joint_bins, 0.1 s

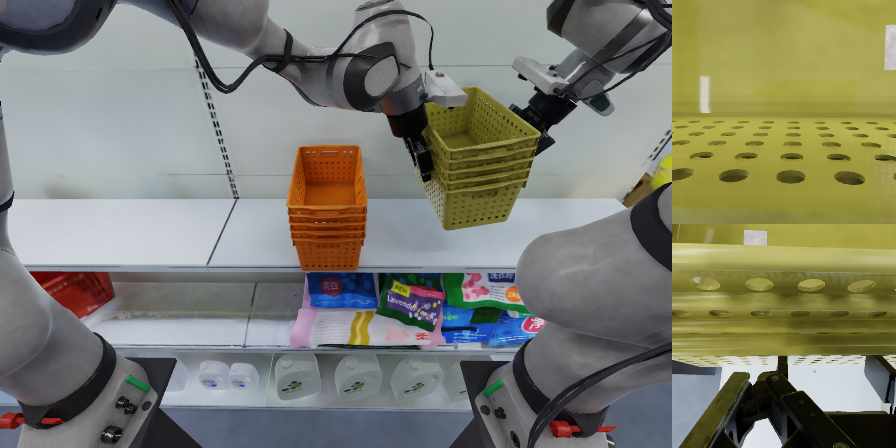R joints -13 -9 -5 -136 30 113 50, 439 -397 248, -1 51 -86, 99 10 5, 62. L joints -36 24 -19 -102 -5 144 -146, 417 -230 226, 5 -38 -92, -99 -13 0, 62. Camera -205 -51 628, 74 2 -67, 2 -100 -2

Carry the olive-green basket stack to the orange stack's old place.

128 128 128 129 128 127 128 178 128 127 128 128 127 128 128 178
